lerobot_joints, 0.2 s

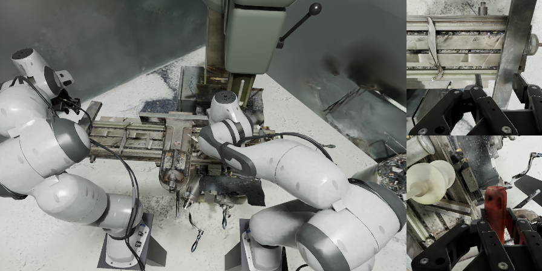R joints 19 -28 17 -150 9 124 -35, 310 -72 248, 1 1 -100, -91 42 -1, 26. L joints -1 -7 35 -125 2 123 34, 445 600 285, 8 1 -100, 0 100 1, 44. Camera -187 -17 1118, 54 1 -84, 5 -100 2
{"right_j1.pos": 19.0, "right_j2.pos": -28.1, "right_j3.pos": 17.4, "right_j4.pos": -150.5, "right_j5.pos": 9.2, "right_j6.pos": 123.7, "right_j7.pos": -34.7, "right_grip.pos": 30, "left_j1.pos": -1.3, "left_j2.pos": -6.8, "left_j3.pos": 35.1, "left_j4.pos": -125.0, "left_j5.pos": 2.1, "left_j6.pos": 123.0, "left_j7.pos": 33.6, "left_grip.pos": 50}

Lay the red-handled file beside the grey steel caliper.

{"right_j1.pos": 19.2, "right_j2.pos": -19.1, "right_j3.pos": 23.9, "right_j4.pos": -142.7, "right_j5.pos": 8.7, "right_j6.pos": 125.3, "right_j7.pos": -24.6, "right_grip.pos": 0, "left_j1.pos": -1.3, "left_j2.pos": -6.9, "left_j3.pos": 35.1, "left_j4.pos": -125.0, "left_j5.pos": 1.7, "left_j6.pos": 122.9, "left_j7.pos": 34.0, "left_grip.pos": 49}
